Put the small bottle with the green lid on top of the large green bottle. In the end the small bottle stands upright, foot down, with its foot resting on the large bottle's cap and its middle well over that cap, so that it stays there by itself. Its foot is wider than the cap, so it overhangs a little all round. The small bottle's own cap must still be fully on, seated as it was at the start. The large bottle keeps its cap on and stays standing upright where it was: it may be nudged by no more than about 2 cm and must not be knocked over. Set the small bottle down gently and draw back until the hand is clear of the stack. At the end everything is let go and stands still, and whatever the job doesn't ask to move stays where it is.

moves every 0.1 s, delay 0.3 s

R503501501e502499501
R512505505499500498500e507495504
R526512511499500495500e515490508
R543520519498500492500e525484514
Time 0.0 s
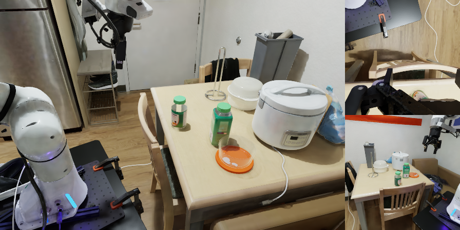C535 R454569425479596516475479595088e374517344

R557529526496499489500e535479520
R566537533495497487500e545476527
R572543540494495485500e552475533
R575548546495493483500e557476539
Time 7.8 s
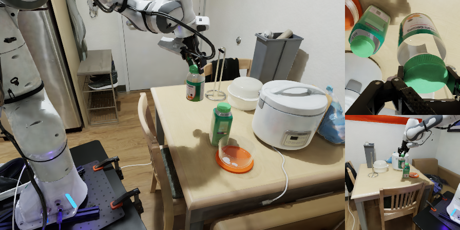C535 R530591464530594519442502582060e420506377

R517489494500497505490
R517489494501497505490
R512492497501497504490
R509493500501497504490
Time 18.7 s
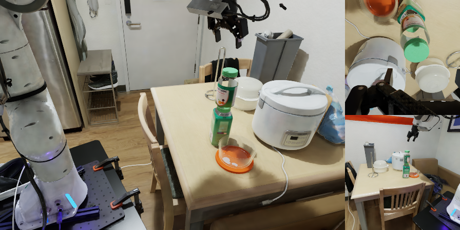C535 R549559441526595519440500580088e425507375

done
